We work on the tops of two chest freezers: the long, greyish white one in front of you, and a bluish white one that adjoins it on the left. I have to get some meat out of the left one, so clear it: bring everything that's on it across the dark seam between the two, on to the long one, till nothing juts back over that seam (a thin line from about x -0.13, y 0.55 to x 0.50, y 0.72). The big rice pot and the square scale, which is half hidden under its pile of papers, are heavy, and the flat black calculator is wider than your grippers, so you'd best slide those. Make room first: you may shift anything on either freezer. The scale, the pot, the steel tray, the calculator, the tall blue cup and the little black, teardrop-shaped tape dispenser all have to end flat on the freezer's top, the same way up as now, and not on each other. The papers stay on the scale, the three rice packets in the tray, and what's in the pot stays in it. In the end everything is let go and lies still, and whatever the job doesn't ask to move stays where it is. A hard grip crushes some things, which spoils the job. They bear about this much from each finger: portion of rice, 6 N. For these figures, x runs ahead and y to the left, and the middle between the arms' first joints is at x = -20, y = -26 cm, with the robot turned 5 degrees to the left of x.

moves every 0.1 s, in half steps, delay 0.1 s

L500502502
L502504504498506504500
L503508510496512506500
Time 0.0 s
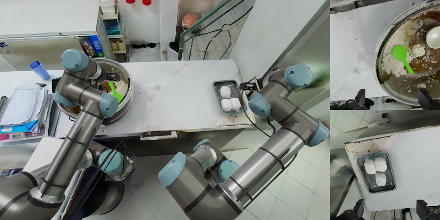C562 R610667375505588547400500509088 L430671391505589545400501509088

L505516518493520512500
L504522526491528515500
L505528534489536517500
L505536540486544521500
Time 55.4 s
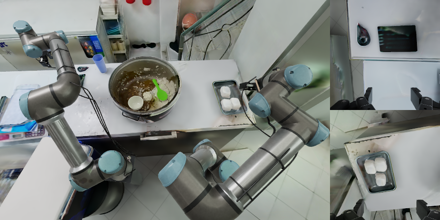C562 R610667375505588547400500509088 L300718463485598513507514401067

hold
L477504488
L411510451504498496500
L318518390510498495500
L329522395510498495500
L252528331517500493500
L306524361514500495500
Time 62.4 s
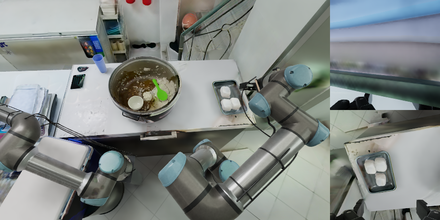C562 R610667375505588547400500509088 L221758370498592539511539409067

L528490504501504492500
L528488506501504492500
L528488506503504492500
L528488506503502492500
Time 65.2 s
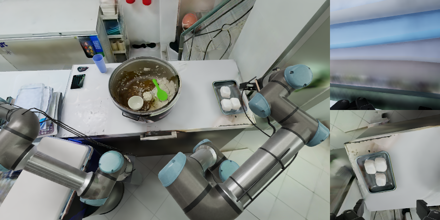C562 R610667375505588547400500509088 L239757372506592540515539409067

L593484543
L601482544
L585484538
L580484534
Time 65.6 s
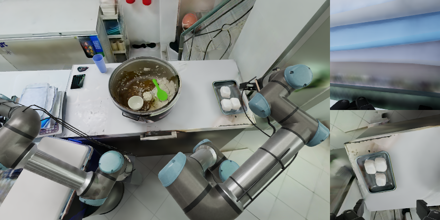C562 R610667375505588547400500509088 L246757374506591540515539409067

L574486534502504498500
L564486529
L576486532
L580486534500506498500
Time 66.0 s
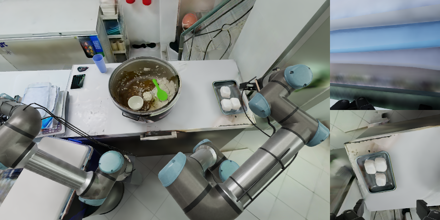C562 R610667375505588547400500509088 L249756375506591540515539409067

L580486534500506498500
L584484536502506496500
L595486539502508496500
L580488536502506496500
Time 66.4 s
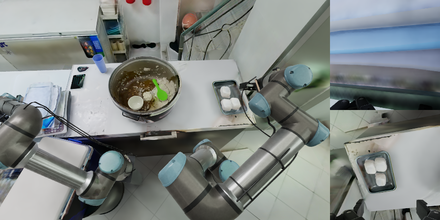C562 R610667375505588547400500509088 L253756377507592540514539409067

L576486532502506498500
L586486536502506498500
L574486534502506498500
L574488532502506498500
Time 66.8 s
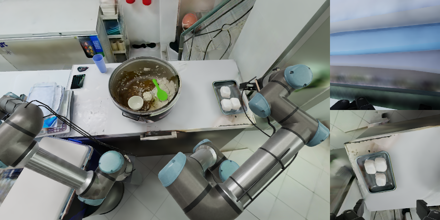C562 R610667375505588547400500509088 L258756378507592540513538409067

L570490531502506498500
L552494524
L549496522
L549496522500504498500
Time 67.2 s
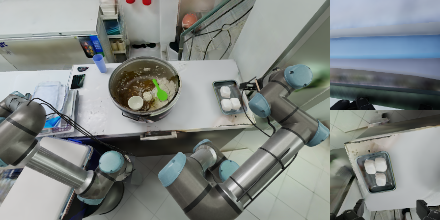C562 R610667375505588547400500509088 L265755381508591540512539409067

L547496521
L552494524
L562494527500506498500
L558494524500506498500
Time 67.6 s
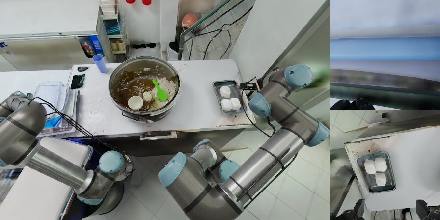C562 R610667375505588547400500509088 L268755382508591540511539408067

L553492522
L557492522
L557492522
L562490525502506498500
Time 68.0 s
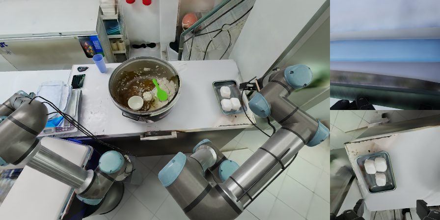C562 R610667375505588547400500509088 L271755383509592539511538408067

L568490527502506498500
L570492527502506498500
L572490529502506496500
L562492525
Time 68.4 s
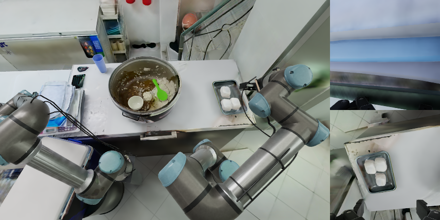C562 R610667375505588547400500509088 L276755384509591539509539408067

L500500500500500500500
hold
L484500501
L472504500
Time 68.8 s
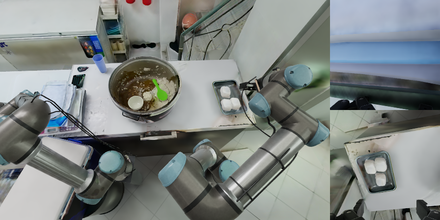C562 R610667375505588547400500509088 L277755385509591539509539408067

L464504495
L472504496
L480502497
L488500499
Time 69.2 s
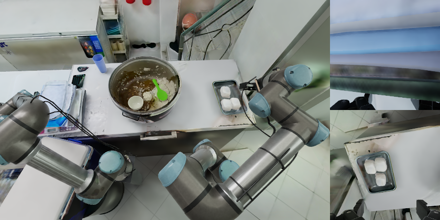C562 R610667375505588547400500509088 L273755384509591539509539408067

L494500500
hold
hold
hold
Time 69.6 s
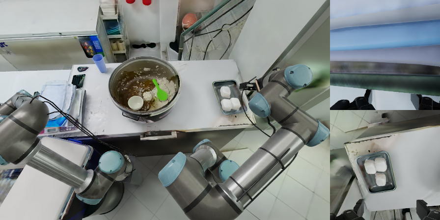C562 R610667375505588547400500509088 L272755384509591539509539408067

hold
L508500503
L514500503502502498500
L520500503
L524500504
L524498506
L526496506
L528496506
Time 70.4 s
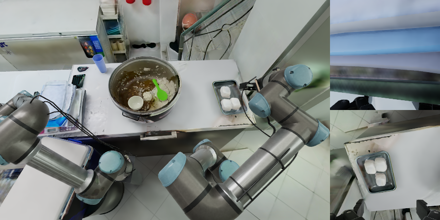C562 R610667375505588547400500509088 L275756384510591540509539408067

L530496506
L532494506
L532494506
L535494509
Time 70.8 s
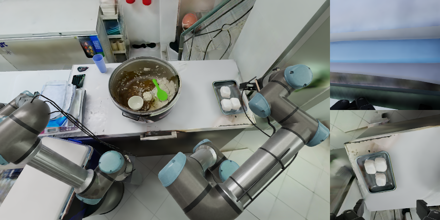C562 R610667375505588547400500509088 L277756385510591540509539408067

L539496511
L547496512
L551498514
L551498514
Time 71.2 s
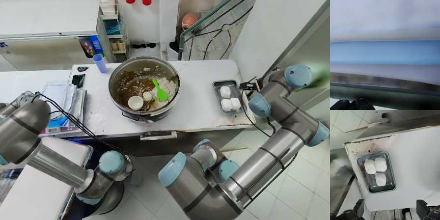C562 R610667375505588547400500509088 L279756385509591540509539408067

L559498514
L563496515
L569496515500504498500
L567494517
